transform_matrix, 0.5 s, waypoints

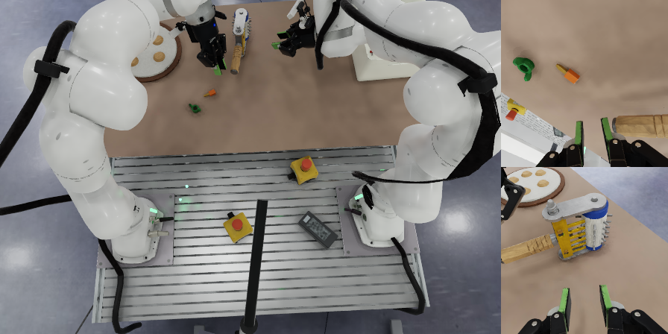R 512 -108 99, 37 70 -62, 88 -47 -1, 40. L 424 92 93, -46 -23 -86, 81 -51 -30, 28. Camera -219 21 1083, 29 -1 -96, -6 -100 -1
right matrix: 0.299 0.881 0.366 0.512 0.542 -0.472 0.695 -0.108 0.785 -0.010 -0.619 0.099; gripper: 0.040
left matrix: 0.366 0.810 -0.458 0.424 0.833 -0.505 -0.227 0.092 -0.415 -0.299 -0.859 0.093; gripper: 0.028

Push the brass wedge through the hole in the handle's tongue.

right matrix: 0.299 0.881 0.366 0.512 0.542 -0.472 0.695 -0.108 0.785 -0.009 -0.619 0.099
left matrix: 0.128 0.927 -0.352 0.411 0.992 -0.126 0.027 0.095 -0.019 -0.352 -0.936 0.093
